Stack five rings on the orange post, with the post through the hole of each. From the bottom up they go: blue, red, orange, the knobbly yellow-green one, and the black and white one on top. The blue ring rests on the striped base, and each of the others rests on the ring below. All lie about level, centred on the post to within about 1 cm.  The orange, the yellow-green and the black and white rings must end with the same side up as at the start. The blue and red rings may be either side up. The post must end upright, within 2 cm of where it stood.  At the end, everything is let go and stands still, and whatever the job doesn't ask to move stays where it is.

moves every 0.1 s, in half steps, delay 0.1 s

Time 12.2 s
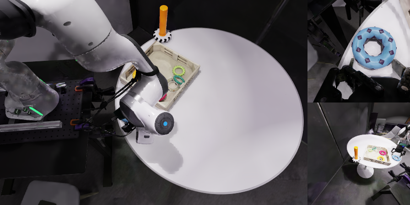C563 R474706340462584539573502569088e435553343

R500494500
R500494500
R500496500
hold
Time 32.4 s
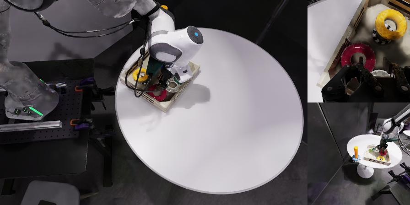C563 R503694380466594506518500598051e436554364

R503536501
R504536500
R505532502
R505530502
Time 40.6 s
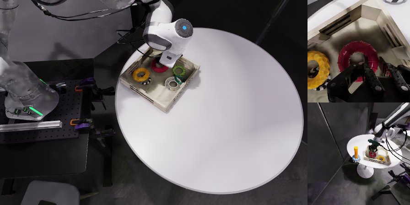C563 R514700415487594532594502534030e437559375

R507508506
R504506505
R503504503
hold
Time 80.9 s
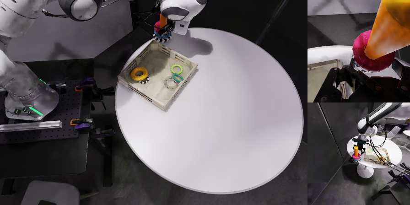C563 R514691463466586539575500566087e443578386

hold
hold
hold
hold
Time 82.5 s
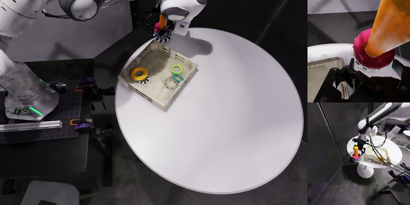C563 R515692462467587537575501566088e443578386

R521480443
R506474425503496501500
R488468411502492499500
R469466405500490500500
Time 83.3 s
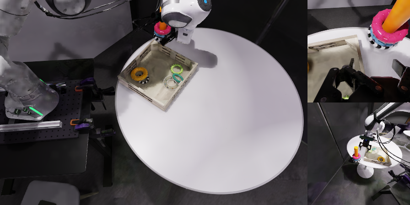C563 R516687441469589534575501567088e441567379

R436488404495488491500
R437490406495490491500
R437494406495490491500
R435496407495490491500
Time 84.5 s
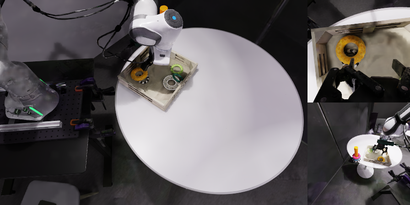C563 R494690403476595520568502573088e426545370

R471502462498492494500
R478504470500494496500
R485504476500494496500
R488506479503494497500
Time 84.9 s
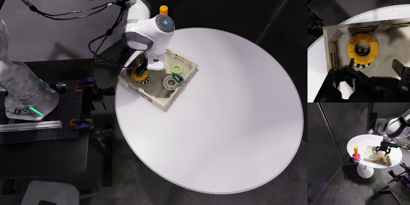C563 R489692397478596517567502574088e424543369

R490508480503494497500
R491508482503494497500
R493506486
R493506488
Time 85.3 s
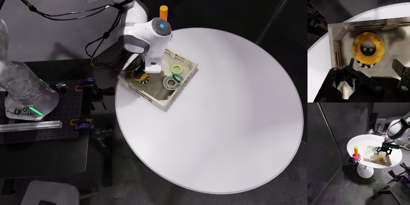C563 R487694395478596516566502575088e423543368

R496502491
R500500494
R503498497
R504496500
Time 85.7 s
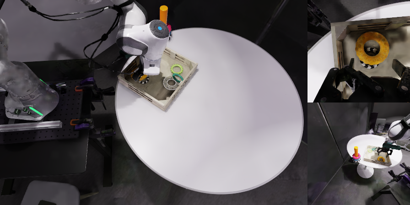C563 R485695393478596516566502575088e423543368

R504496500
R504496500
R503496503
R501496504
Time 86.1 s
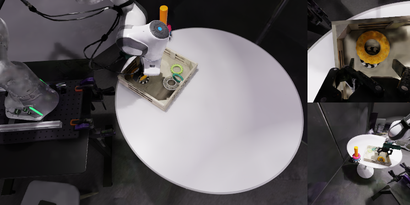C563 R486695392479596516565502576088e423543368

R500498506
R498498507
R498500505
hold
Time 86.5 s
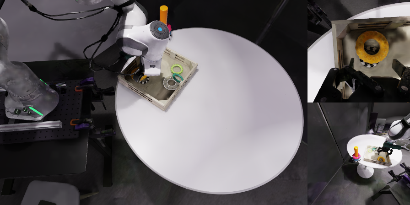C563 R486694393479596517565500576088e423543367

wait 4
R502514499497502503500
R504526499495502504500
R504530499496502506500
R504538499496502506500
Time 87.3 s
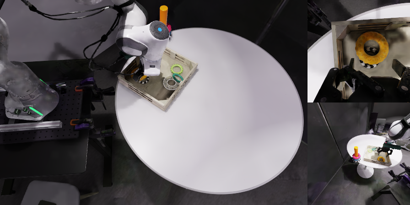C563 R485695393478596518565501576088e424543367

R506542500495502504500
R511540502
R514536503
R514532508
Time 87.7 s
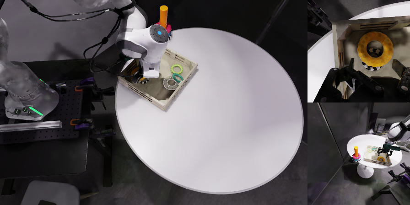C563 R484698392477596517565502576088e425544368

R511532511
R507528512
R506526515
R507522512
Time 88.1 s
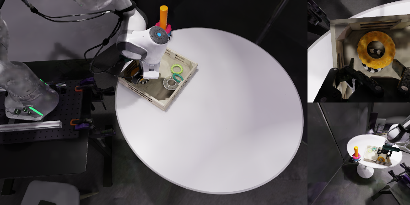C563 R484700393477596517565502576088e427545368

R508520510
R510518509
R509516507
R509516507
R509516507
R509516507
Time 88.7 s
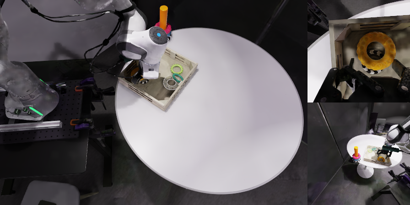C563 R484701393477596516565502576088e427546368

R508512505
R507508502
R506502498
R502498495
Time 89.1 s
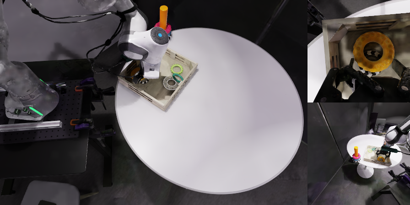C563 R484703395477596516566503575088e429548369

R500496496
R499496496
R497496499
R496496500
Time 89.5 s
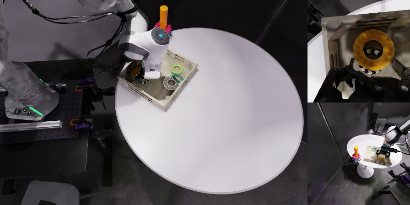C563 R485703394477596516566503575088e429548369

R496496500
R496496500
R496496500
R497496499
R497496499
R497496499
R497496499
R497496499
R497496499
R495498498
R495498498
R495498498
R488500502
R485500506
R482500509501498502500
R483502513
R484502514
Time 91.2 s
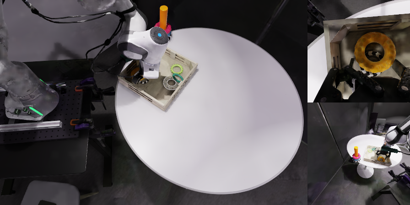C563 R483703395476596515565504576088e428547370

R486502514
R490502512
R492502514
R496502512502502499478
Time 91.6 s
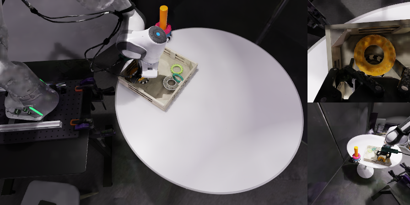C563 R481703395475596515564505576088e428547370

R498502511502502499478
R499502509502504499480
R499504509502504499480
R499502509502504499480
R500502511
R501502508
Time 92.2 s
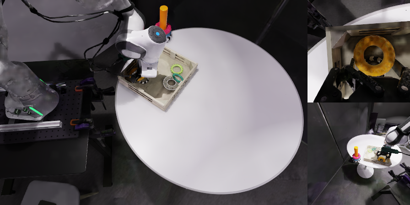C563 R481703396475596515564505576086e428547370

R502502506
R503502503
R503502503
hold
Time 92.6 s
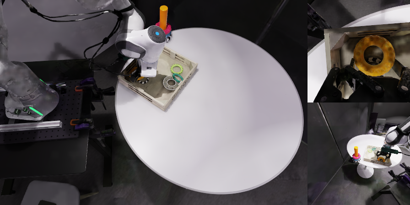C563 R481703397475596516565504576086e428547370

hold
hold
hold
hold
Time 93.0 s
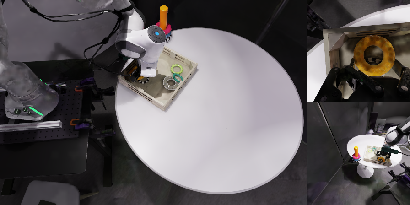C563 R481703397476596516566504575086e427547370

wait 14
R505482502
R509462507502502499490
R522426524504514500490
R534394539507526502490
R541368559510538505490
R543356574512542508490
R541358587512542510490
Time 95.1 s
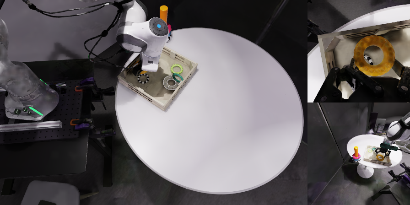C563 R487693401480596522575500567086e423543369

R540364596512542510490
R537374606512544510490
R535382611512544510490
R533390616513544512490
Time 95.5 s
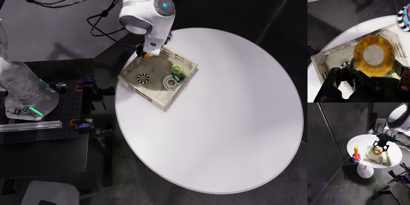C563 R495675414485594532587497549086e417538369

R532394620513542512490
R527408614511538513490
R522420605511534511490
R517432596511530511490
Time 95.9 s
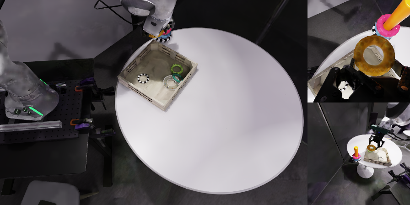C563 R501662430492592539596496529086e414537370

R516442594509528512490
R519448597508528510490
R523452600507528508490
R525466602507520506490
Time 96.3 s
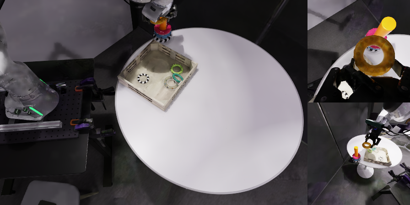C563 R504654443495590544599498515086e413537373

R526480597504512505490
R526490586504506505490
R525496574501504504490
R522498554
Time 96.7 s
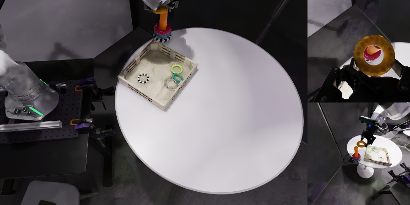C563 R506651455497588547600499509086e414539376

R519502544
R516506537
R515508535
R512508532
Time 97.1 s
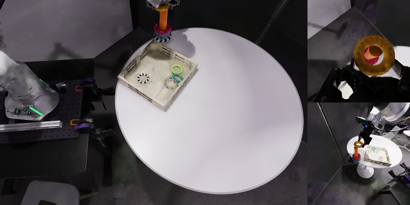C563 R508652460497588547600500508086e417541378

R512506532
R511506530
R511504530
R510504526
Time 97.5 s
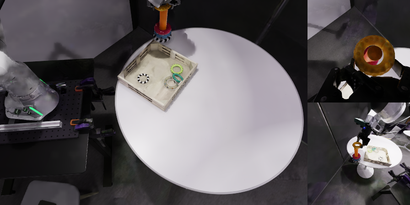C563 R509654462497588548600500508086e419543380

R508500521
R506498517
R505496513
R504494511
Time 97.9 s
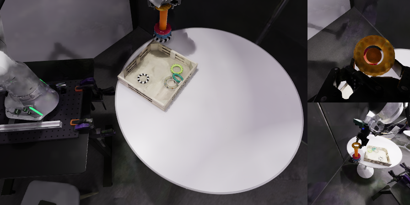C563 R510655464496588548600500508086e420544381

R502494512
R502496510
R498498507
hold
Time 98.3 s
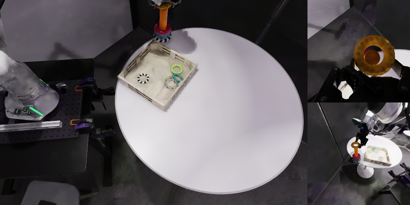C563 R511654466497588547600499507086e420545381

hold
R498500494
R498498494
R499498496
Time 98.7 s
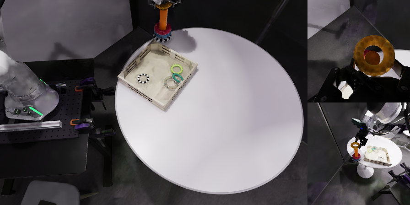C563 R511654466497588546600500507086e420545382

hold
hold
hold
hold
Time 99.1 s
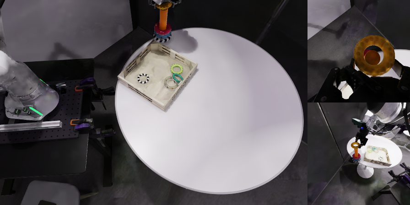C563 R511654466496589546600501508085e420545382

R502500495
R505500492
R505508492
R504518494
R501526497
R501532497
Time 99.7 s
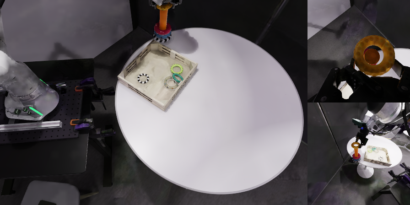C563 R511655465496589546600501507085e421545382

R502534499
R504534500
R507534502
R510536505504500494490
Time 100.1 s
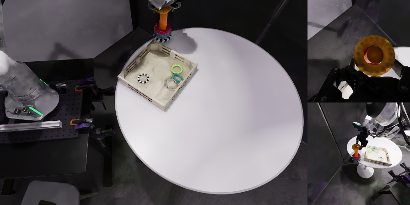C563 R510660464494589545600503508085e422547382

R509554507507500495490
R508572510509500495490
R509582512511500496490
R509582512513502495490
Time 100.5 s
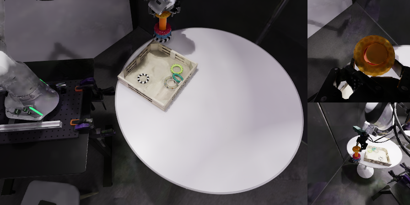C563 R510667464494589545600503508085e425550384

R509572512513502495490
R511546511511502496490
R511534511509502496490
R511526511509502495490
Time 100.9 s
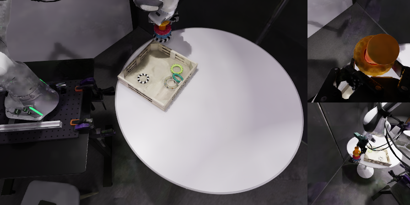C563 R509678464493588547600503509085e429555385

R511524511511502494490
R510526509509502495490
R510524509509502495490
R510524509509502495490
